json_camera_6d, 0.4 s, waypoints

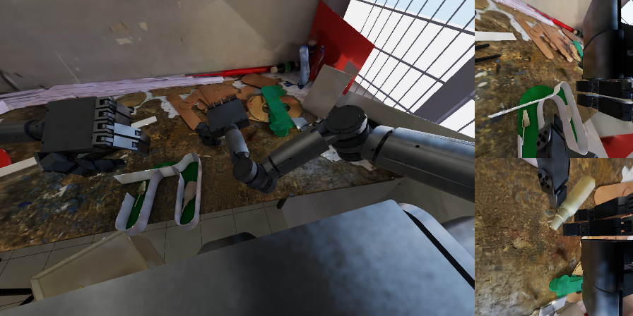R -58 -83 647, 12 55 83, -48 76 -43, 25, tips -108 -51 142, -121 -90 142, -82 -91 138, -51 -80 42, -35 -101 41. L -320 -11 475, 14 29 95, 71 -69 11, 59, tips -110 50 146, -129 112 148, -106 130 147, -47 84 40, -29 104 41. Base. Head -14 52. Camera 568, 0 -61 -79
{"right": {"position": [-0.058, -0.083, 0.647], "rotation": [0.869, 0.346, -0.355, -0.481, 0.763, -0.433], "gripper": 0.025, "thumb": [-0.108, -0.051, 0.142], "index": [-0.121, -0.090, 0.142], "middle": [-0.082, -0.091, 0.138], "ring": [-0.051, -0.080, 0.042], "little": [-0.035, -0.101, 0.041]}, "left": {"position": [-0.320, -0.011, 0.475], "rotation": [-0.687, -0.658, 0.308, 0.712, -0.694, 0.107], "gripper": 0.059, "thumb": [-0.110, 0.050, 0.146], "index": [-0.129, 0.112, 0.148], "middle": [-0.106, 0.130, 0.147], "ring": [-0.047, 0.084, 0.040], "little": [-0.029, 0.104, 0.041]}, "base": [0.000, 0.000, 0.000], "head": [-0.251, 0.900]}

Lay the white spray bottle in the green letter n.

{"right": {"position": [-0.058, -0.083, 0.647], "rotation": [0.869, 0.345, -0.355, -0.480, 0.763, -0.433], "gripper": 0.020, "thumb": [-0.108, -0.051, 0.142], "index": [-0.122, -0.090, 0.142], "middle": [-0.082, -0.091, 0.138], "ring": [-0.052, -0.080, 0.041], "little": [-0.035, -0.101, 0.041]}, "left": {"position": [-0.297, -0.084, 0.423], "rotation": [-0.766, -0.612, 0.197, 0.545, -0.781, -0.307], "gripper": 0.058, "thumb": [-0.110, 0.051, 0.145], "index": [-0.129, 0.112, 0.148], "middle": [-0.106, 0.130, 0.147], "ring": [-0.047, 0.084, 0.039], "little": [-0.029, 0.104, 0.041]}, "base": [0.000, 0.000, 0.000], "head": [-0.249, 0.898]}
